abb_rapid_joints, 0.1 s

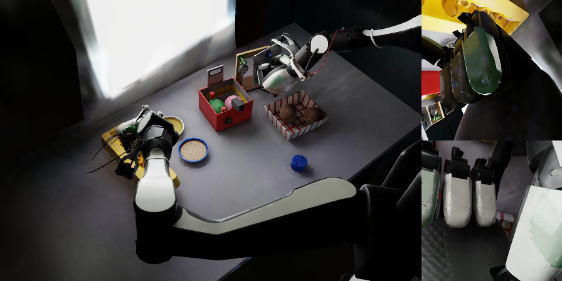R joints -23 -69 84 -153 39 -23, 580 -212 86, 62 -53 -58, 7 -69 72, 19, tips 37 93 77, 40 48 81, 23 72 13, 39 70 2, 56 70 -11. L joints 22 -47 64 36 30 6, 442 273 110, -19 -51 -84, 94 14 -30, 0, tips 26 -86 71, 23 -59 74, 15 -74 14, 32 -74 2, 48 -75 -9. Camera -154 505 959, 52 -34 -78, -55 -84 0
T_ROB_R: MoveAbsJ [-23.4,-69.1,83.9,-153.3,39.2,-23.4], vmax, fine, tool0;
T_ROB_R: g_MoveTo 18.7;
T_ROB_R: Set_thumb [37.1,93.2,76.8];
T_ROB_R: Set_index [40.1,48.2,81.1];
T_ROB_R: Set_middle [22.7,71.6,12.7];
T_ROB_R: Set_ring [39.1,70.1,1.5];
T_ROB_R: Set_little [56.1,69.8,-11.4];
T_ROB_L: MoveAbsJ [21.6,-47.2,64.1,36.5,30.0,5.6], vmax, fine, tool0;
T_ROB_L: g_MoveTo 0.0;
T_ROB_L: Set_thumb [25.9,-86.0,71.5];
T_ROB_L: Set_index [22.5,-58.5,73.6];
T_ROB_L: Set_middle [15.5,-74.0,13.9];
T_ROB_L: Set_ring [31.6,-74.4,1.9];
T_ROB_L: Set_little [48.0,-74.9,-8.9];

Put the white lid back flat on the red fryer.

T_ROB_R: MoveAbsJ [-22.4,-68.1,81.9,-154.6,40.1,-22.0], vmax, fine, tool0;
T_ROB_R: g_MoveTo 0.0;
T_ROB_L: Set_thumb [25.9,-86.1,71.5];
T_ROB_L: Set_index [22.5,-58.6,73.6];
